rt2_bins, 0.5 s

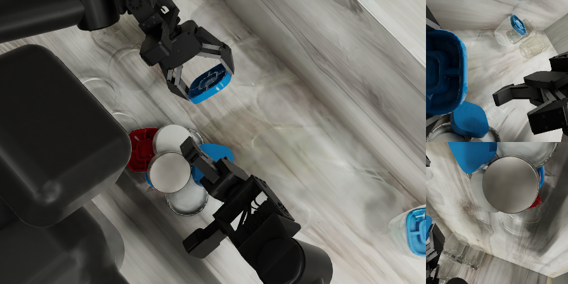R 242 -42 151, 13 85 -51, -29 53 80, 106. L 335 29 154, 0 -85 -52, -86 26 -43, 90. Camera 145 -180 1201, 11 12 -99, 74 -68 0

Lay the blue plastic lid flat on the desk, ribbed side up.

0 94 124 106 87 144 114 0 130 137 110 172 128 128 76
